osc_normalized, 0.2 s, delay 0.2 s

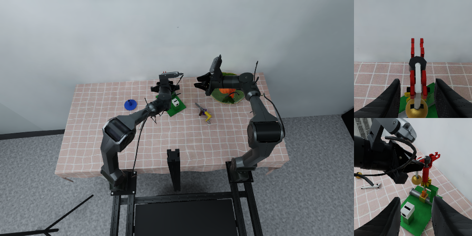R 372 -127 287, 39 82 -42, 90 -44 -1, 32. L 452 35 203, 87 0 -50, 0 -100 0, 33. Camera -187 8 1011, 46 -2 -89, -8 -100 -2

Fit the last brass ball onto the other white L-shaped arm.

[0.000, 0.000, 0.000, 0.000, 0.000, 0.000, 0.36, -0.068, 0.129, -0.041, 0.096, 0.116, 0.023, 0.32]
